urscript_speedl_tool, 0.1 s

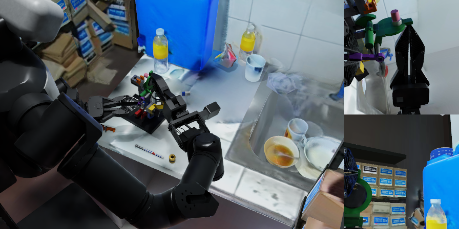R -59 830 882, -49 -21 85, -10 98 18, 0. L -116 925 845, 99 -9 10, 12 27 -95, 11. Camera 1068, 0 76 65, 100 0 0

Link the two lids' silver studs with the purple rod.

speedl(in_tool([0.002, 0.002, -0.004, 0.00, 0.00, 0.00]), a=5) # right
rq_move(255) # right
speedl(in_tool([-0.030, -0.007, 0.028, 0.05, -0.19, -0.05]), a=5) # left
rq_move(255) # left
